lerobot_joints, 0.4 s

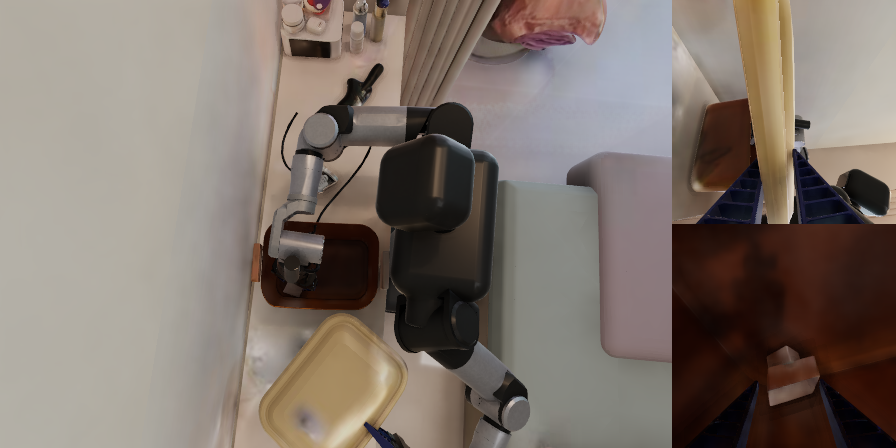R joints -95 -17 74 -86 -79 70 107, 323 161 45, 6 22 -97, -96 28 0, 63. L joints 44 32 63 -80 155 105 92, 94 459 236, 84 -53 7, -6 4 100, 27. Camera 200 178 1227, 2 -17 -98, -99 -13 0
{"right_j1.pos": -95.0, "right_j2.pos": -17.0, "right_j3.pos": 74.1, "right_j4.pos": -85.7, "right_j5.pos": -78.8, "right_j6.pos": 70.1, "right_j7.pos": 106.9, "right_grip.pos": 61, "left_j1.pos": 44.0, "left_j2.pos": 32.1, "left_j3.pos": 62.7, "left_j4.pos": -80.0, "left_j5.pos": 155.1, "left_j6.pos": 104.6, "left_j7.pos": 91.6, "left_grip.pos": 26}

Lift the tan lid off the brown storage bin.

{"right_j1.pos": -96.9, "right_j2.pos": -17.9, "right_j3.pos": 72.5, "right_j4.pos": -86.6, "right_j5.pos": -80.6, "right_j6.pos": 72.0, "right_j7.pos": 107.0, "right_grip.pos": 61, "left_j1.pos": 44.0, "left_j2.pos": 32.1, "left_j3.pos": 62.7, "left_j4.pos": -80.0, "left_j5.pos": 155.1, "left_j6.pos": 104.6, "left_j7.pos": 91.6, "left_grip.pos": 0}
